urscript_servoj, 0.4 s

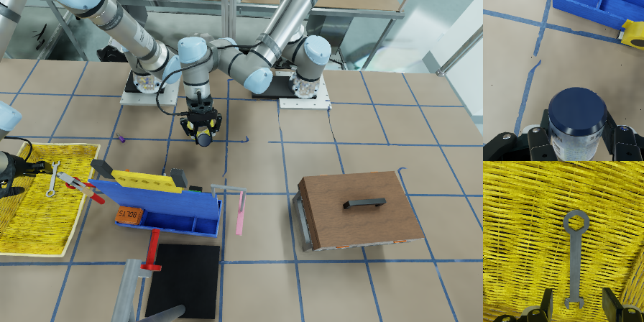R joints 56 -63 94 -109 -103 -46, 509 -633 76, -31 -6 -95, 21 -98 -1, 51. L joints -133 -108 -108 -41 105 -54, 403 -80 140, 34 4 -94, 22 -97 4, 47. Camera 860 13 813, -48 5 -87, 1 100 5
servoj([0.9719, -1.0960, 1.6406, -1.9109, -1.7946, -0.7958]) # right
rq_move(108) # right
servoj([-2.3129, -1.8781, -1.8859, -0.7124, 1.8318, -0.9391]) # left
rq_move(118) # left

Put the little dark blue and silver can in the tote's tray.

rq_move(109) # right
servoj([-2.4062, -2.2671, -1.5288, -0.3227, 2.0515, -0.6792]) # left
rq_move(233) # left
